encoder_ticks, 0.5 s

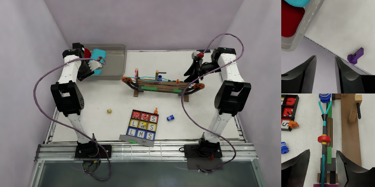R joints -10 113 104 -92 -67 -97, 363 -221 210, 8 92 -39, 99 -13 -10, 43. L joints 7 115 106 -66 -5 69, 422 411 144, 25 13 -96, -83 -47 -28, 30. Camera -172 23 944, 51 2 -86, 0 -100 -2
1938,3334,3226,997,1283,946,43,2131,3351,3254,1296,1987,2832,30

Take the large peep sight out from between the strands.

1938,3334,3226,997,1283,946,44,2213,3270,3033,1342,1949,3076,31
